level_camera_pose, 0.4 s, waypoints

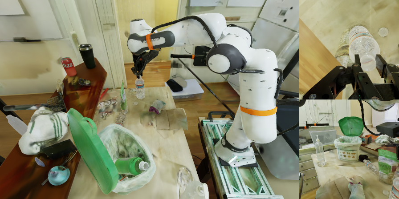R -69 530 805, 0 100 1, -54 0 -84, 32. Camera 727, 0 68 73, 100 0 0
R483633451500600501446500416032

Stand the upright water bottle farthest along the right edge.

R483625451500600500447500415033
